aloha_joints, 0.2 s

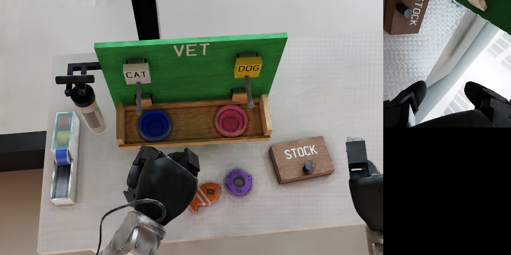R joints 4 -70 48 -29 -40 61 -68, 266 -235 185, 89 -16 -44, 46 49 74, 50, tips -14 52 130, -15 111 127, -47 42 59. L joints -32 56 -75 -34 94 44 -16, 282 86 150, 66 22 -72, 52 -83 22, 59, tips 13 43 126, 9 105 132, 45 42 55. Camera 51 56 776, 43 -4 -90, -10 -100 0
[-0.561, 0.981, -1.304, -0.587, 1.645, 0.764, -0.283, 0.61, 0.013, 0.043, 0.126, 0.009, 0.105, 0.132, 0.045, 0.042, 0.055, 0.065, -1.218, 0.832, -0.499, -0.690, 1.073, -1.191, 0.53, -0.014, 0.052, 0.130, -0.015, 0.111, 0.127, -0.047, 0.042, 0.059]

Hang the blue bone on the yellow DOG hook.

[-0.705, 0.937, -1.346, -0.532, 1.717, 0.600, -0.247, 0.37, 0.013, 0.042, 0.126, 0.009, 0.106, 0.132, 0.045, 0.042, 0.055, 0.065, -1.218, 0.832, -0.499, -0.690, 1.073, -1.191, 0.51, -0.014, 0.052, 0.130, -0.015, 0.111, 0.127, -0.047, 0.042, 0.059]
